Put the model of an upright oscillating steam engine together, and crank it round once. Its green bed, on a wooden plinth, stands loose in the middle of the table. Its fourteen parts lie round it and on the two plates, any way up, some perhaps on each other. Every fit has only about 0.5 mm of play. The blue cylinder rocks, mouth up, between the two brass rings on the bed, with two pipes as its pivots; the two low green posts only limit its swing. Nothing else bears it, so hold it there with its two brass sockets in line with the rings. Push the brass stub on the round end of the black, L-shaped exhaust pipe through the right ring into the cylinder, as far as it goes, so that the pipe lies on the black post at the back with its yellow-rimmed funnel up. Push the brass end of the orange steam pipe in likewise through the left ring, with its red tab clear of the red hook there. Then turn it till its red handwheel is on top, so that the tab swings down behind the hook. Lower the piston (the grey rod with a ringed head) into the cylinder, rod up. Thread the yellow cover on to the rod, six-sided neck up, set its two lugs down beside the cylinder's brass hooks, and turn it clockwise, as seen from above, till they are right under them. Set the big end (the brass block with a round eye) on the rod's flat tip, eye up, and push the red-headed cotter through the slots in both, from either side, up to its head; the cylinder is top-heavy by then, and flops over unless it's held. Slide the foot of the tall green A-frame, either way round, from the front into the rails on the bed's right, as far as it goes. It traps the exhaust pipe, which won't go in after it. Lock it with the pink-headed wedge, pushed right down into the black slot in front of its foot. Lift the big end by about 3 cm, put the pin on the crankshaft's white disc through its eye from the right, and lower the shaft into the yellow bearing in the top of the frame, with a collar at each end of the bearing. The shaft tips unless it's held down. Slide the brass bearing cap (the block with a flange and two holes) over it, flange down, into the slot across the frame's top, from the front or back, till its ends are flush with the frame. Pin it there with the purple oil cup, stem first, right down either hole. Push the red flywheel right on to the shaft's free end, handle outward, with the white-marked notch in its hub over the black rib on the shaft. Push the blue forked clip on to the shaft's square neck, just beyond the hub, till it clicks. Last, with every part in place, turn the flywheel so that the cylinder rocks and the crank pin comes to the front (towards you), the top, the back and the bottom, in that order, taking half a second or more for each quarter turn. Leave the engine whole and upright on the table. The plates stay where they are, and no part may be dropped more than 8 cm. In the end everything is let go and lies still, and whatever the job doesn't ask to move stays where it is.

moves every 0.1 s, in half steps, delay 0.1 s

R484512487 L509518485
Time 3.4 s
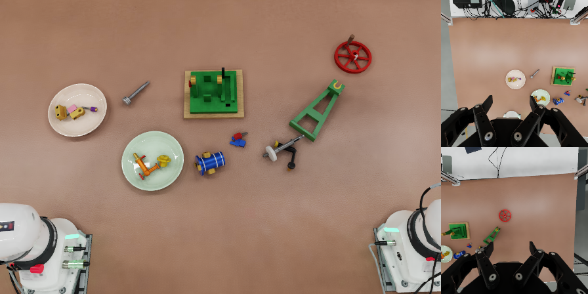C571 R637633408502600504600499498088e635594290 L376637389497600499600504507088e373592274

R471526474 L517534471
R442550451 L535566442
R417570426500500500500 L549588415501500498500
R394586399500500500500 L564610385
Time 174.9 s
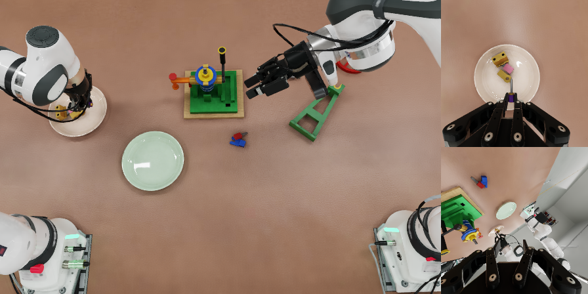C571 R513691353414541469502443418060e622595289 L387745373488599504524499597017e377596290

L574488508473524509490
L606482512464534511490
L639484520453544516490
L657494526445550520490
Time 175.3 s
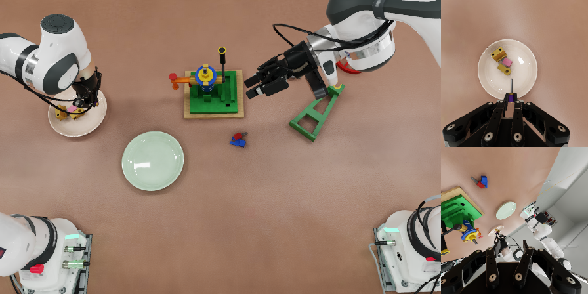C571 R513691353414541469502443418060e622595289 L396740371484599493536512593017e381597291

L652530530447548520490
L640564533449542517490
L592598530464528513490
L550614527475514508490
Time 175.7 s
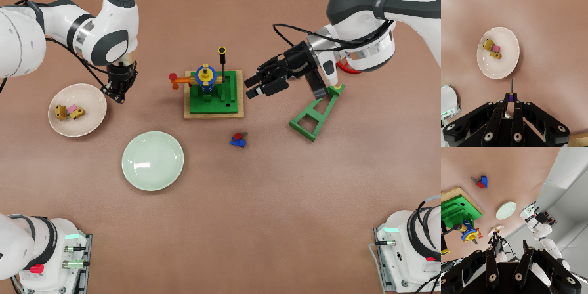C571 R513691353414541469502443418060e622595289 L418739373472593476555536575017e392604303

L516604521487504505490
L499580513492500502490
L499552513
L501534514
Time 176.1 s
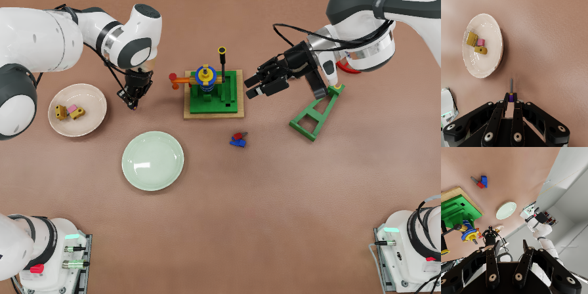C571 R513691353414541469502443418060e622595289 L422753374468590470558544569017e399615314

L501522514
L503518512
L503518512
L502518510
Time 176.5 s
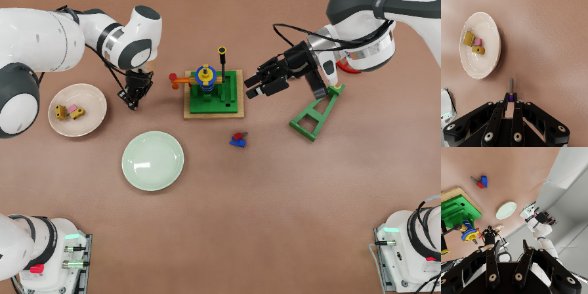C571 R513691353414541469502443418060e622595289 L422754374468590470558544569017e399616315

L502518510
L502518510
L502518508
L501514506
L503510503
L504504501
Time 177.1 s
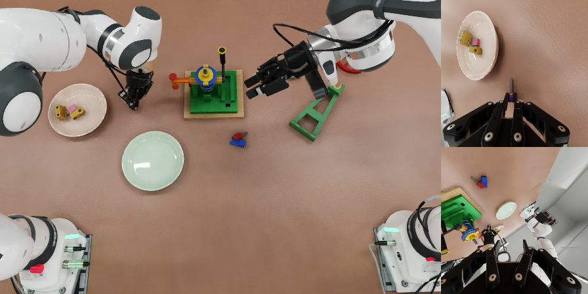C571 R513691353414541469502443418060e622595289 L422757375468590470558544569017e400617316

L504498499
L503496497
hold
L498496499
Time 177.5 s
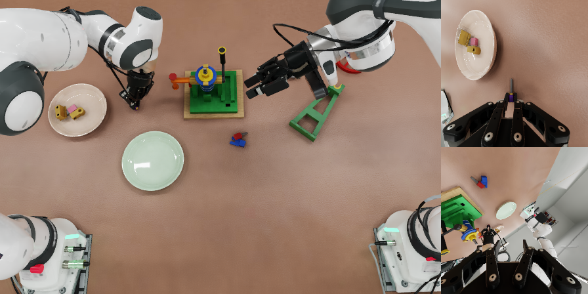C571 R513691353414541469502443418060e622595289 L422757376468590470558543569017e400617316

L498496499
L498496499
L498496499
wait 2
L500498498500498502540
L500498498500498502540
L500498498500498502540
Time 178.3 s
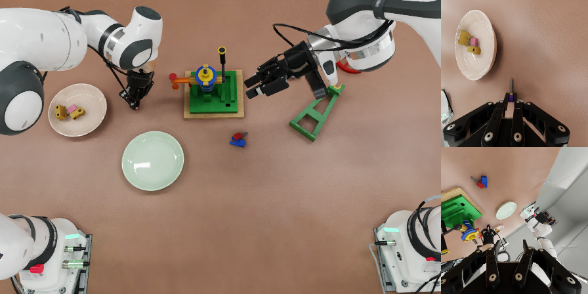C571 R513691353414541469502443418060e622595289 L422757376468590470558543569022e400617316

L500498498500500502540
L500498498500500502528
L500500498500500500515
hold
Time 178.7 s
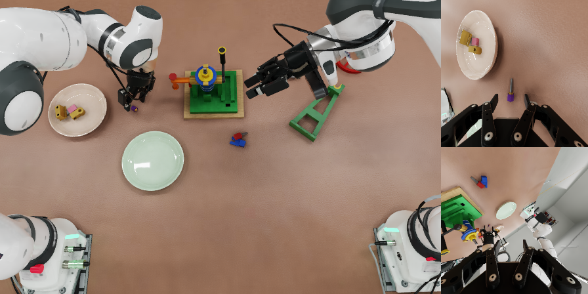C571 R513691353414541469502443418060e622595289 L422757376468590470557544570067e400617316

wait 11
L503484503
L508466508
L516430515
L521396519
L490366517505486497500
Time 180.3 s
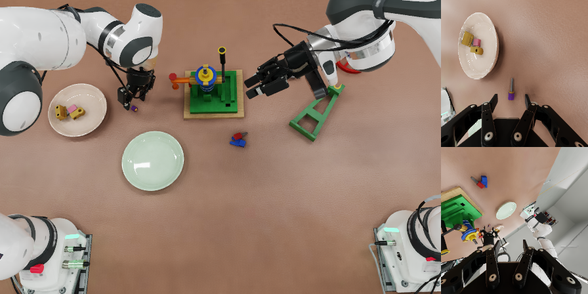C571 R513691353414541469502443418060e622595289 L423753376468590470557544570068e399616315

L455352511513470493500
L402368496520452489500
L359388480525438483500
L332420462528430481500
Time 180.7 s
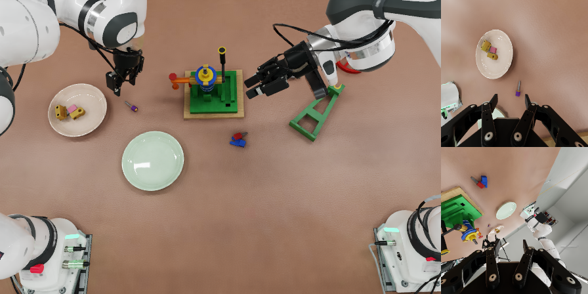C571 R513691353414541469502443418060e622595289 L416735380474592472547538580068e392607307

L323446454530428480500
L326470447532426480500
L334484449532426480500
L344508453534428481500
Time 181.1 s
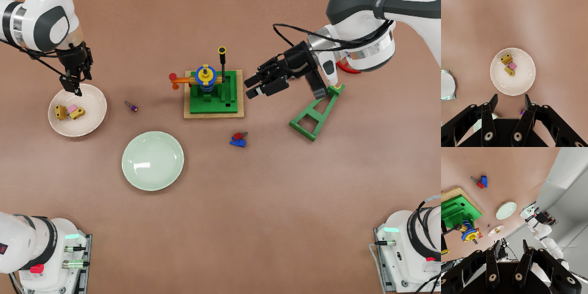C571 R513691353414541469502443418060e622595289 L387727376491597479517522596068e377597292

L347522458534428481500
L378548465529438484500
L404566473525448485500
L451566488516468492500
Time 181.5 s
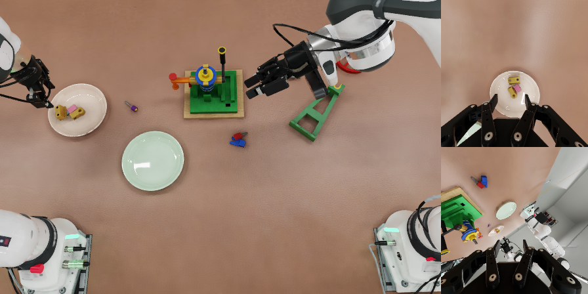C571 R513691353414541469502443418060e622595289 L362733370504600494482507598068e369593281

L486562501509486496500
L501542514
L503526522
L502514524
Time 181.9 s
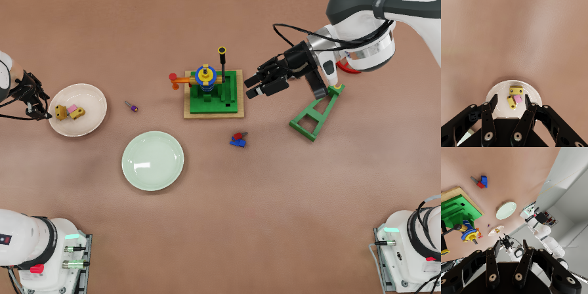C571 R513691353414541469502443418060e622595289 L358741366507600499471503596068e368594283

L503506526
L503502526
L503500526
L503502522
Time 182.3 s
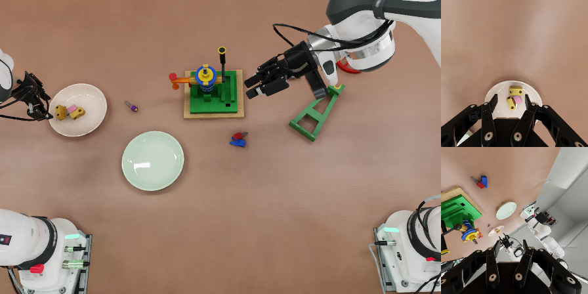C571 R513691353414541469502443418060e622595289 L358742367507600499471503596068e368594284

L502504516
L500506508
L499504504
hold
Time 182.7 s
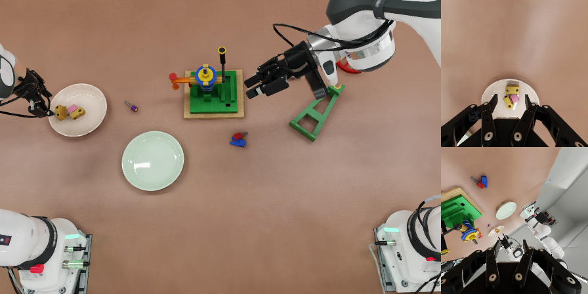C571 R513691353414541469502443418060e622595289 L358742369507600500473502596068e369594286

hold
L501496498
L501496498
L501496498
L501496498
L501496498
L501496498
L501496498
L501508496502500491500
L501522496504500484500
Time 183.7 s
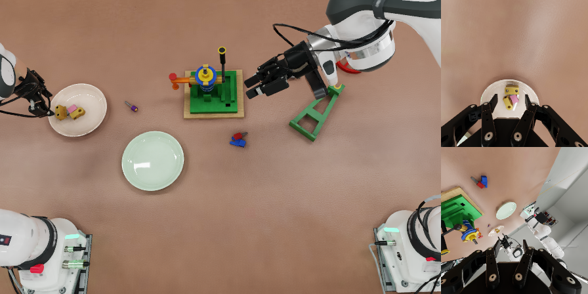C571 R513691353414541469502443418060e622595289 L359743370508600500473502596068e369595287

L501534496502502485500
L494544493500502492500
L492550494
L495550497
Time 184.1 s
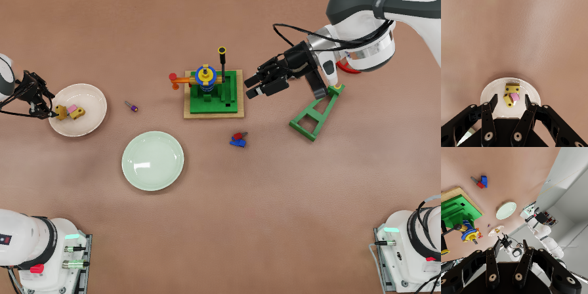C571 R513691353414541469502443418060e622595289 L360745369516599502473502596068e369595289

L496548501
L496544501
L495540503
L495536505
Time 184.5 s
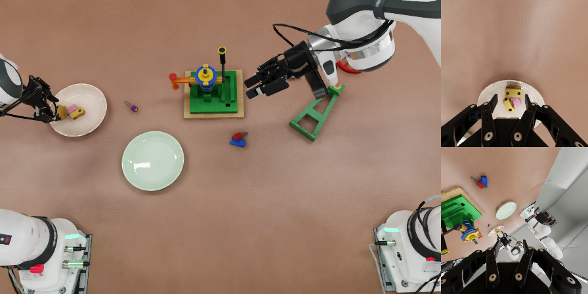C571 R513691353414541469502443418060e622595289 L361751368516599502473503596068e370597294

L493528506
L491520506
L491514506
L491512504
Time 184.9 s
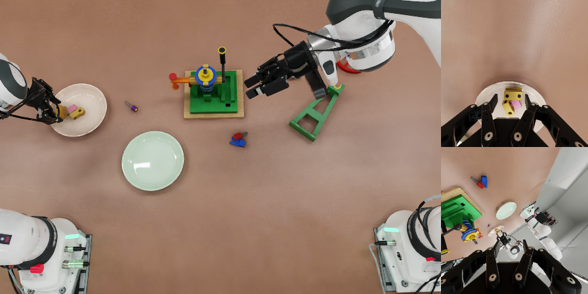C571 R513691353414541469502443418060e622595289 L361753369516599501473503596068e371598296

L493510504
L493512504
L493510504
L495510503
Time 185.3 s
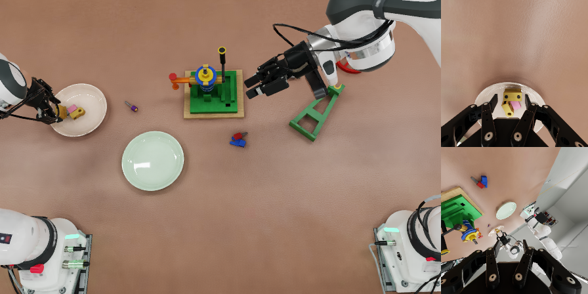C571 R513691353414541469502443418060e622595289 L360754369516599501473503596068e371598297

L499506502
hold
hold
hold
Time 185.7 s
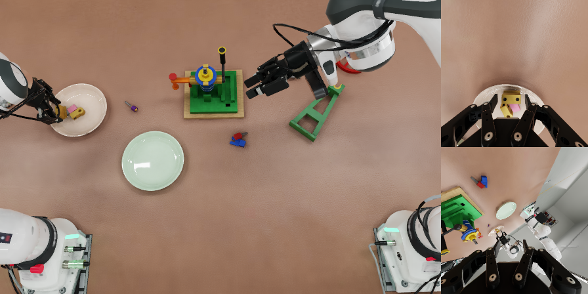C571 R513691353414541469502443418060e622595289 L360755369515599501474503596068e371599299

hold
hold
L500496498
L500496498
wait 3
L500496498500500500460
L500496498500500500460
L500496498500500500460
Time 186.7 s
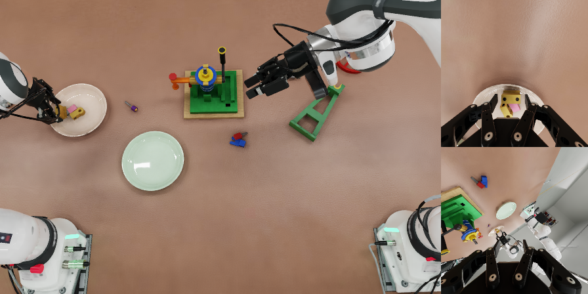C571 R513691353414541469502443418060e622595289 L360755369515599501474503596059e371599299

L500496498500500500460
L500496498500500500460
L500496498500500500460
L500496498500500500460
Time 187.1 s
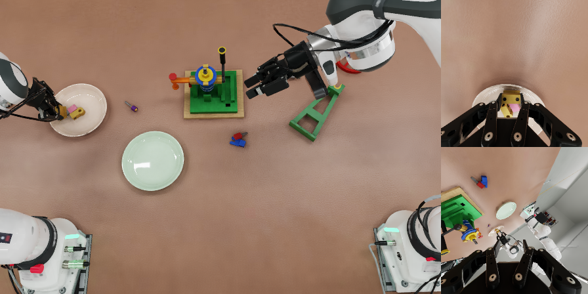C571 R513691353414541469502443418060e622595289 L360755369515599501474503596045e371599299

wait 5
L501498498
L503498497
L503500497
L503500495
L503500497
hold
hold
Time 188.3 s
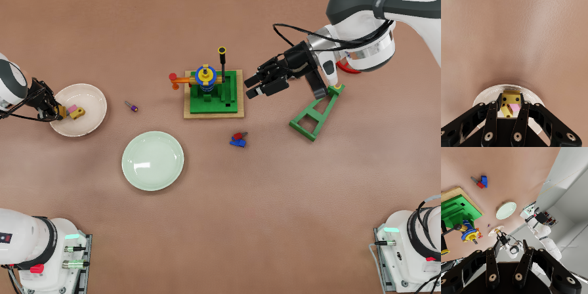C571 R513691353414541469502443418060e622595289 L360755369515599501473503596045e371599298

L502488500
L500476500
L500456498
L500440498
L499438496
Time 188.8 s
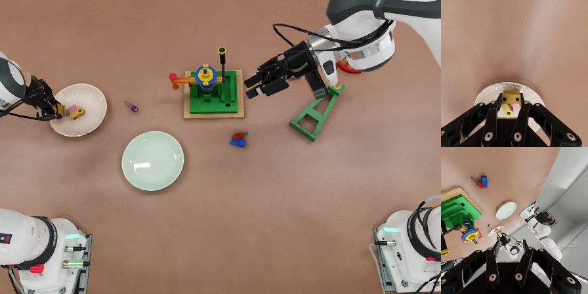C571 R513691353414541469502443418060e622595289 L360752369515599501475503597045e370598296

L499442496
L499462496
L499480496
L497496497
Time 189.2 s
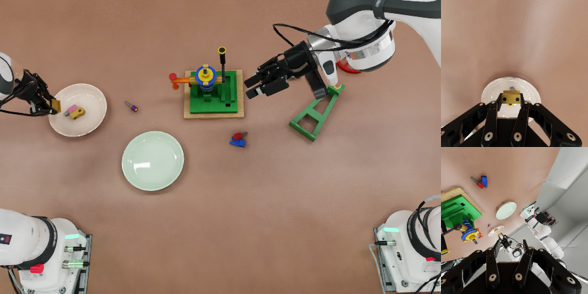C571 R513691353414541469502443418060e622595289 L360743369516599501474503597045e369595288

L498502499
L496504501
L495502503
L495502503
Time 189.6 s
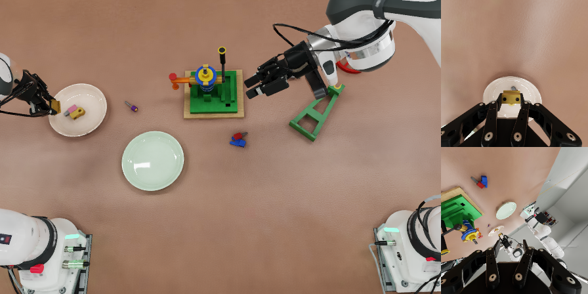C571 R513691353414541469502443418060e622595289 L360743369516599501474503597045e369595287

L495502505
L497502505
L497502505
L499502504
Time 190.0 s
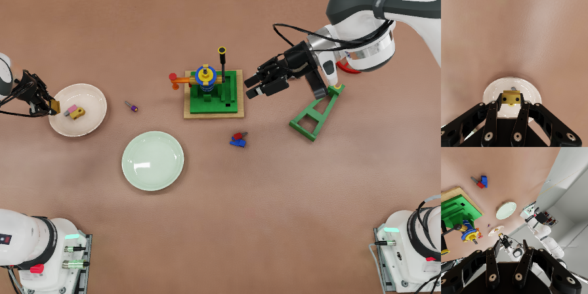C571 R513691353414541469502443418060e622595289 L360743369515599501474503596045e369595287

L499502504
L499502504
L499502504
L499504502
L498504500
L498504500
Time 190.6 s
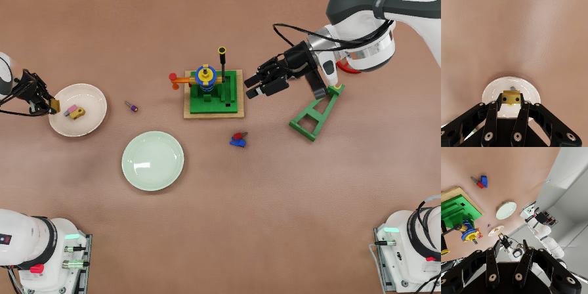C571 R513691353414541469502443418060e622595289 L360743369515599501474503596045e369595287

L498504500
L503502522501508504490
L506498542502518508490
L514490579504534516490
L519484609503546520490
L527482640504556526490
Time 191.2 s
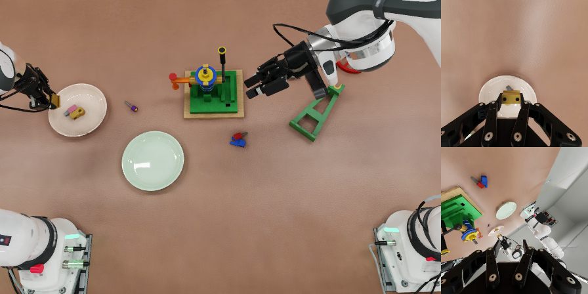C571 R513691353414541469502443418060e622595289 L360741375510599501484500599045e370596290

L533482661503564530490
L536496675504568532490
L535510679504572532490
L531542663503568528490
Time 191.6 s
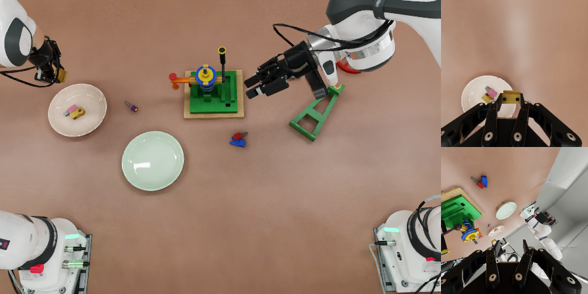C571 R513691353414541469502443418060e622595289 L365736397495600504516497599045e375600300

L525568646500564525490
L513590602500546516490
L507600566501530510490
L501590537501518504490
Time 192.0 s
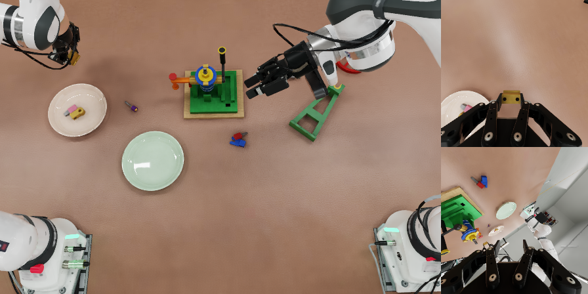C571 R513691353414541469502443418060e622595289 L369744416483598507542500591045e381610315

L501572518500512500490
L503546512501508498490
L503528512503506495490
L504512509503506495490
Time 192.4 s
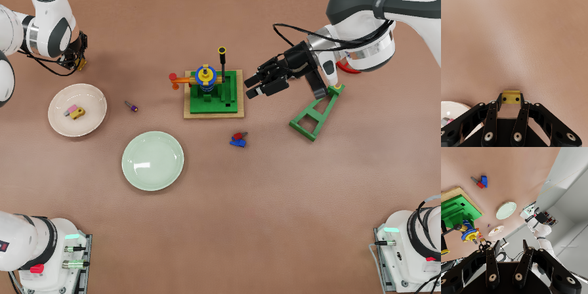C571 R513691353414541469502443418060e622595289 L368756419481598507545502589045e383617322

L504506509503506495490
L504502507503506495490
L506504507503506495490
L505504505503506495490
L505504505501506496490
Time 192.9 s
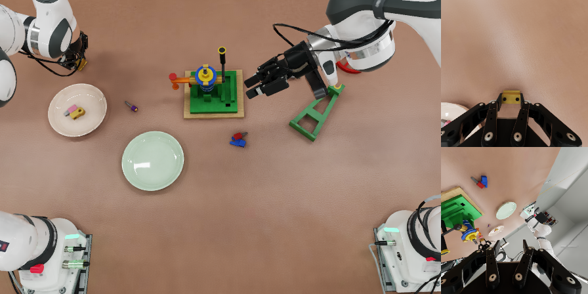C571 R513691353414541469502443418060e622595289 L368756419481598508545502589045e383618322

L503504503501504496490
L502504501
hold
hold
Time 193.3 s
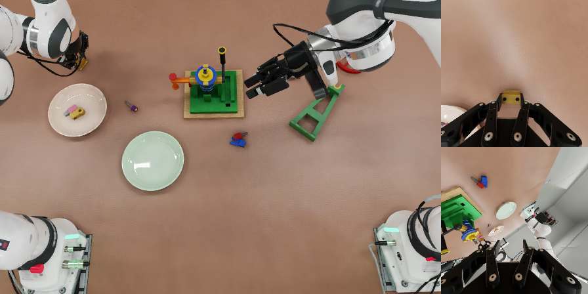C571 R513691353414541469502443418060e622595289 L369757420482598509547501588045e382618323

L503502497
L503502497
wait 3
L501500498500500498522
L501500498500500498522
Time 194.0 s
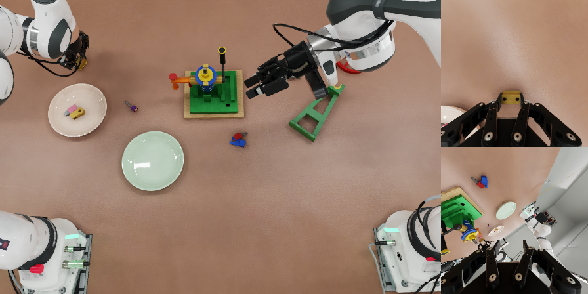C571 R513691353414541469502443418060e622595289 L369757420483598509548501588045e382618323

L501500498500500500522
L501500498500500500517
hold
hold
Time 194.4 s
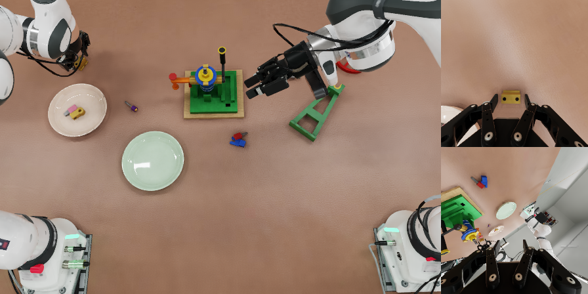C571 R513691353414541469502443418060e622595289 L369757420483598509548500588067e382618323

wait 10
L500478498
L503460497
L507422494
L508388492
L517372471484520500500
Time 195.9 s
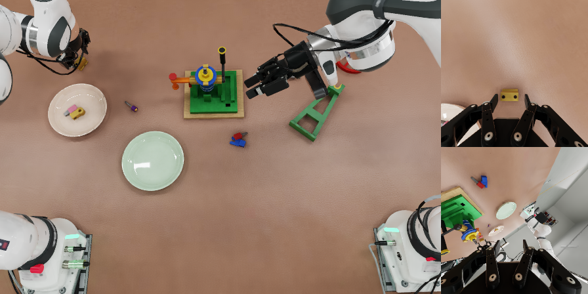C571 R513691353414541469502443418060e622595289 L370753421483598510548499588067e382616321

L523370451471540499500
L530394441458560498500
L537420441454570497500
L538450447451576496500
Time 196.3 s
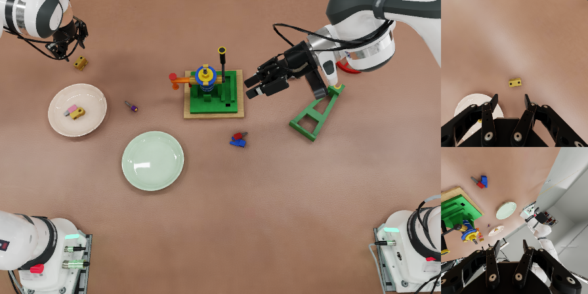C571 R513691353414541469502443418060e622595289 L374736414485599499565511575067e380609313

L535472452450576496500
L532486455448578497500
L527492460448578499500
L522502465449578501500
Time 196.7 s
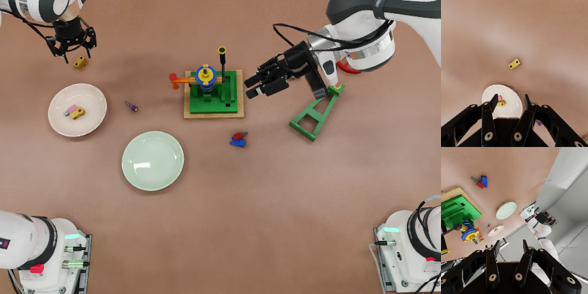C571 R513691353414541469502443418060e622595289 L382730404484597480590523537067e381608312

L517510469451580502500
L507516471452580506500
L503518470452582506500
L498522469452582508500
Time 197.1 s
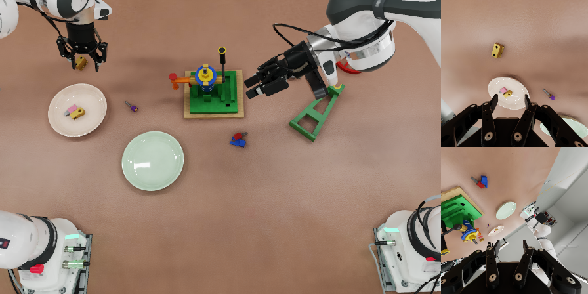C571 R513691353414541469502443418060e622595289 L389732395476590464597522491067e384612316

L496524468452582508500
L491530463452582508500
L485534458452584508500
L470544456457576509500
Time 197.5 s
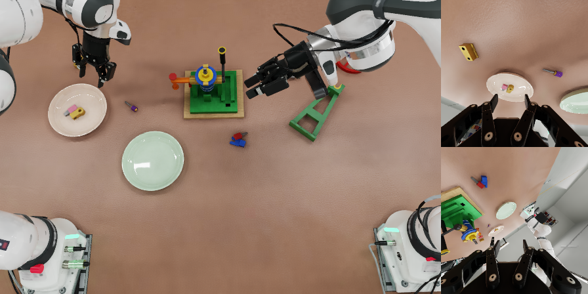C571 R513691353414541469502443418060e622595289 L392737385461581456584512447067e387616320

L457552453463568507500
L445550462475546508500
L438544474489526507500
L450526498500514506500
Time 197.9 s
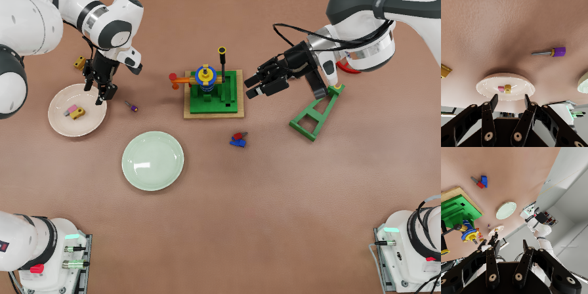C571 R513691353414541469502443418060e622595289 L390745376447572455564499423067e390619322

L460510512504510507500
L469496522504508507500
L473492525506508507500
L475492525506506507500
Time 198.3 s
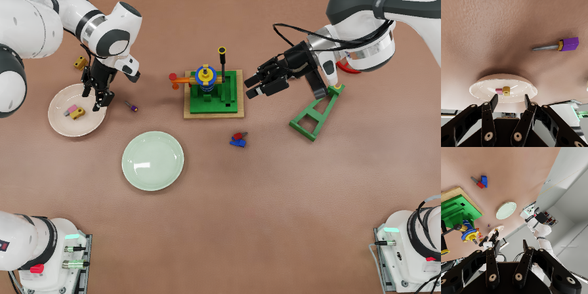C571 R513691353414541469502443418060e622595289 L387748373446571455562497422067e390619322

L475492525506506507500
L480492519505504505500
L487494516
L496496509
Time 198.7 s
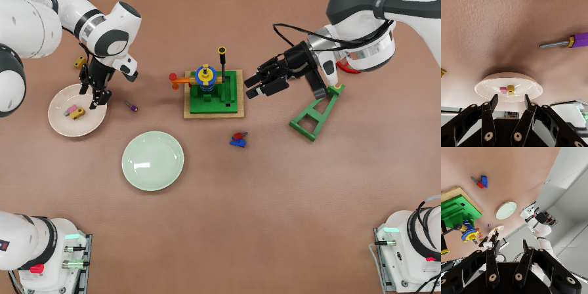C571 R513691353414541469502443418060e622595289 L384748375444571457560500420067e389619322

L501496504
L504496501
L504498499
hold
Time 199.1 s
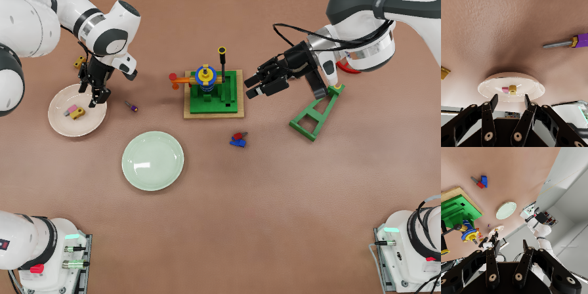C571 R513691353414541469502443418060e622595289 L384748377444571458560500420067e389619322

hold
hold
hold
hold
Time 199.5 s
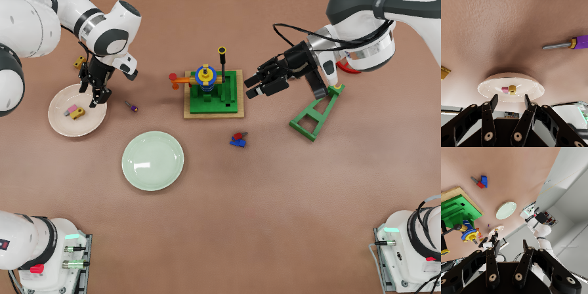C571 R513691353414541469502443418060e622595289 L384748377444571458560501420067e389619322

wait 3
L487508491498498500482
L478518485498494500482
L472526480498494500482
L472532478
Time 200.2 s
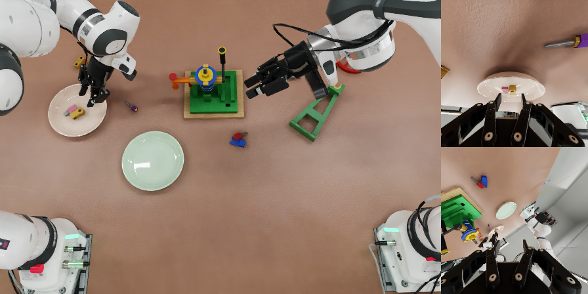C571 R513691353414541469502443418060e622595289 L383748376444571457561501421050e388619322

L475536482
L479538483
L482538486
L482536486
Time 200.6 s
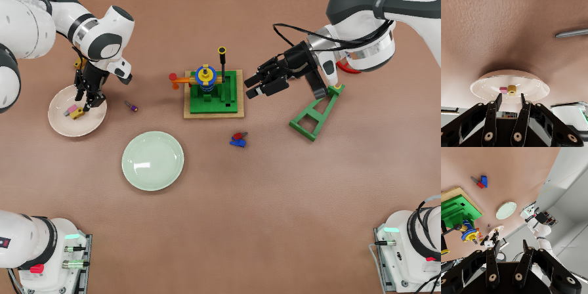C571 R513691353414541469502443418060e622595289 L379751373445570455563500422049e387619323

L483534490
L483534490
L488528495
L493524498
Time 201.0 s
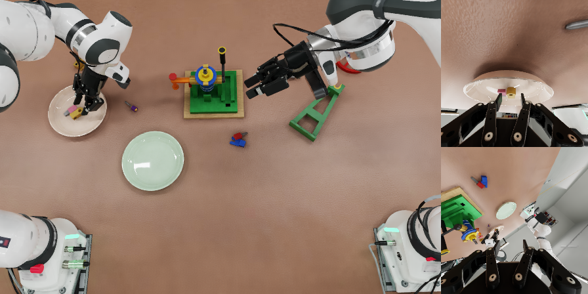C571 R513691353414541469502443418060e622595289 L377754371444570456563500422049e386619323

L496520501
L497518503
L497518503
L496516501
